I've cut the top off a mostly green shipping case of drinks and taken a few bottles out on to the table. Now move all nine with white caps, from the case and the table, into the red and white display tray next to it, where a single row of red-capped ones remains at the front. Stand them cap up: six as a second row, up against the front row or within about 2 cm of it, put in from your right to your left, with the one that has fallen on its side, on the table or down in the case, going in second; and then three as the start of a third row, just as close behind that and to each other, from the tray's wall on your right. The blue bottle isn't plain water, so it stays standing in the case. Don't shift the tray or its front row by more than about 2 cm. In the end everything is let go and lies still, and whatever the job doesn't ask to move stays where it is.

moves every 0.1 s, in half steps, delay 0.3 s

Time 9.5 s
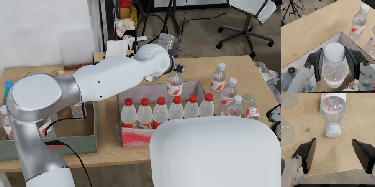C542 R625730440502574567600504492054e660653314 L540670472538561569588499453032e437613367

L566522504
L556518503
L548516503
L528504505e515522511
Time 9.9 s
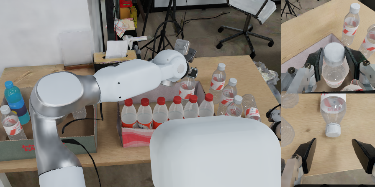C542 R625730440502574567600504492054e660653314 L552676473537561569588499453032e447615371

L520502506e509522511
L522504506
L518500504
L518498502502502498490
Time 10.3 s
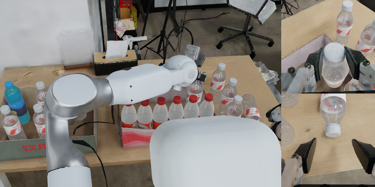C542 R625730440502574567600504492054e660653314 L559681473538562569588499453032e454619374

L514498505
L512496505
L512498505
L510498505
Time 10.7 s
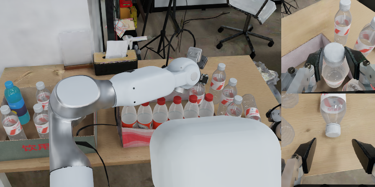C542 R625730440502574567600504492054e660653314 L562683473538562569588499452032e455621375

L510500505e503518506
L508502505e501520506
L508502503
L508500505
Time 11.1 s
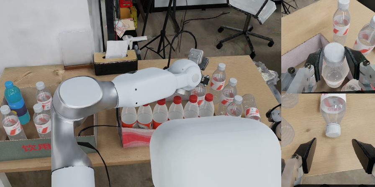C542 R625730440502574567600504492054e660653314 L563685473538562569588499452032e456622376

L506494505
L506490505
L504488504
L504488504
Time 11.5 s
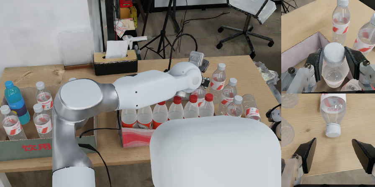C542 R625730440502574567600504492054e660653314 L564687473538562569588499452032e456625377

L504488504
L504488504
L504488504
L504490504
L502492502
L500494502
L500496500
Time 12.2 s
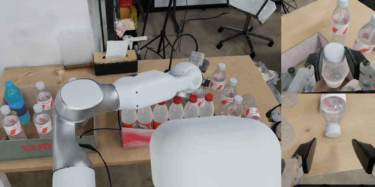C542 R625730440502574567600504492054e659653314 L564687473538561569588499452032e457625377

L502496500
L502496500
L500496500
L500496500
L502496500
L500496502
L500496502
L500496500
R501512512 L506506497500500500504
R502526522 L513514493
R503536526 L513522491
R504536524 L511526491
R504530520 L505524494e499526508
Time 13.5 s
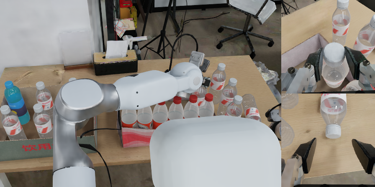C542 R625732442503574567600504492054e659655316 L565687473538561570588499453032e457626377

R502526518 L502520496e497528508
R502520516 L504512496498500500522
R503518512 L500506498500500500522
R503514510 L500502500500500500516
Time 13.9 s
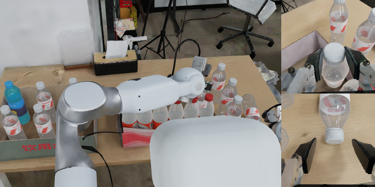C542 R626738446503574567600504492054e658659320 L567692472538561570588499452032e458628378

R503514508 L498512496498500502505
R501512508498502500500 L487494489
R503512508 L478474482e468494495
R503510510 L458462482498496500500e453492491
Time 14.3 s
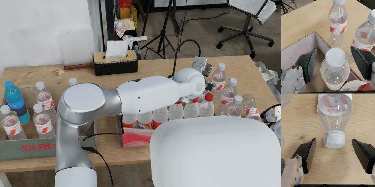C542 R626740449503574567600504492054e657661322 L567691473538560570588499453052e457629378

R505508509 L441464484498492500500
R502506504 L459486488
R502504504500500500494 L457490492498496502500
R502504504500500500494 L443494488498492502500
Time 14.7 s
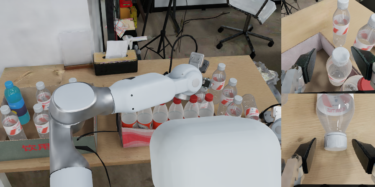C542 R626742450503575566600503491054e657662324 L562684471537560571589499455053e452628377

R502502502500500500487e500488504 L427492491498490500500
R502500500500500500487e502486504 L427494491498490500500
R506494503502500500487 L424500495498490502500
R506492505502500502487 L426504495498490502500
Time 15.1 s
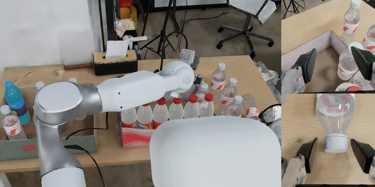C542 R626744450503575566600503491048e657663324 L551680470533560573591499459053e444625374

R504496502500500500487 L424510497498490502500
R504496502500502500487 L422514496498490502500
R504496502500502500494 L422516496498488500500e452516481
R504496502500500500494 L424516497496488500500e454518481
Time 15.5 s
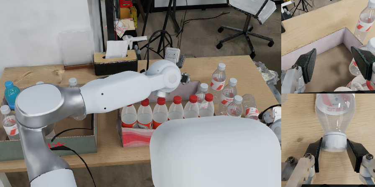C542 R626744450503575566600504492033e657661325 L535677469527560576594499467053e434625370

R504474502502500500494 L426520497496490500500
R504450504502500500504 L424518499496490502500
R503424510 L430520497498490502500
R504408518508502499500 L438520496498492502500
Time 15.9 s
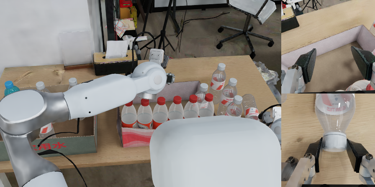C542 R626744450503575566600504492032e657661325 L522678470521560577597499474053e426626367

R504416520510500499500 L450518495498494502500
R504422518508500501500 L448516497498494502500
R504418520506500501500 L446516497496494502500
R504420522508500499500 L450516497496494502500
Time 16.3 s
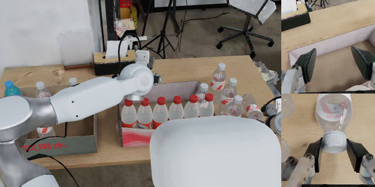C542 R626732451503575566600503491033e657659323 L510679471516560579598499481053e419627363

R505420527508502501500 L450516497498492502500
R503420526506502501500 L444518495498492502500
R505422531508500501500 L450516495498494502500
R505424533508500501500 L442516498498492500500
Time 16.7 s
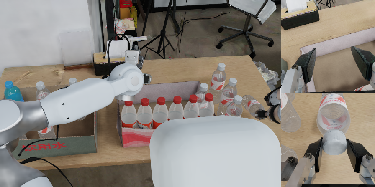C542 R626720453503573568600503492033e657658323 L500679471512560579599499485053e414628360

R507424533508502501500 L434518498496492500500
R506418537508502499500 L422520496496490502500
R508420537510500499500 L424518497498490502500
R507422535510500499500 L426518497498490502500
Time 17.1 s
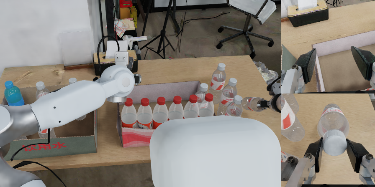C542 R626710457503572569600504492033e657655326 L489680472508560580600498491053e410629356

R505424533508500501500 L424518497496490502500
R499416534508498501500 L428518497496490500500
R497402536512498499500 L430516497498490500500e476518478
R497416530512498499500 L452516497498494502500
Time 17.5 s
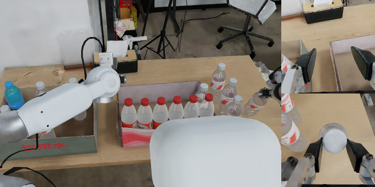C542 R627699463503571571600503492033e656647329 L473681472501560580600499499053e404630350

R493422527510498501500 L460518496496494502500
R490420525508498501500 L460516496496494500500
R489404531510498499500 L452516495498494500500
R492420525510498499500 L466516495
